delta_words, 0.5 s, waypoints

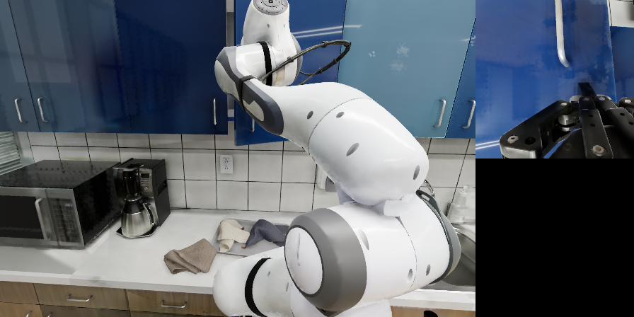R 30 18 833, -10 49 86, -99 1 -12, 0. Camera 781, 0 29 96, 100 0 0

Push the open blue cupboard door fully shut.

R left 37 up 1 away 155 tipnear 1 cw 10 tipleft 1 open 1
